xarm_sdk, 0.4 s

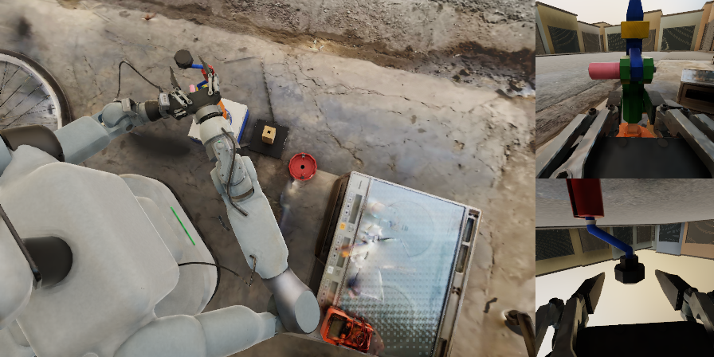R 351 272 587, 17 98 0, -98 17 1, 70. L 352 286 330, 92 -38 4, -38 -93 -1, 26. Camera 319 -126 1253, 6 9 -99, 83 -56 0
right.set_servo_cartesian([351.1, 271.8, 587.4, 67.3, 89.5, 147.2])
right.set_gripper_position(586)
left.set_servo_cartesian([352.0, 286.2, 329.8, -13.1, -87.7, 170.9])
left.set_gripper_position(218)

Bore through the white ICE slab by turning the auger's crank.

right.set_servo_cartesian([353.8, 280.9, 587.4, 71.2, 89.8, 151.1])
right.set_gripper_position(582)
left.set_servo_cartesian([350.6, 285.9, 325.9, -8.7, -88.5, 166.5])
left.set_gripper_position(0)
